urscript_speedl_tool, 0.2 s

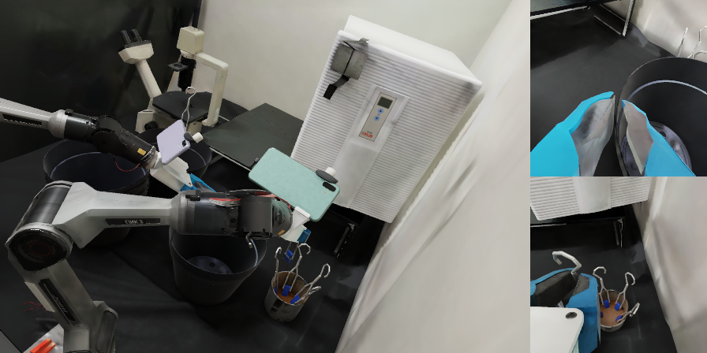R 219 491 562, 54 54 64, 79 -7 -61, 5. L 41 601 728, 87 47 14, 26 -20 -94, 1. Camera 775, 16 55 82, 96 -28 0

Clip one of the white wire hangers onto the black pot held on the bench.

speedl(in_tool([0.061, -0.054, -0.020, -0.13, -0.21, 0.25]), a=5) # right
rq_move(255) # right
speedl(in_tool([0.000, 0.000, 0.000, 0.00, 0.00, 0.00]), a=5) # left
rq_move(255) # left
